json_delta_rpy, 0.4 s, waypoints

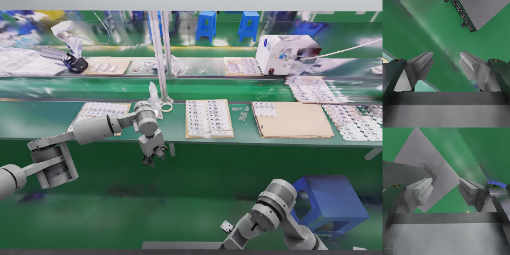R 231 -129 152, 3 7 -100, 72 -69 -3, 51. L 563 170 154, 1 1 -100, -73 68 0, 50. Base. Camera 108 0 918, 66 1 -75, 0 -100 -1

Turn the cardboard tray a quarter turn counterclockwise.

{"right": {"position": {"x": 0.1, "y": 0.1, "z": 0.1}}, "left": {"position": {"x": 0.2, "y": -0.1, "z": 0.1}}, "base": {"forward": 19.2, "left": -4.8, "turn_left": 0.0}}
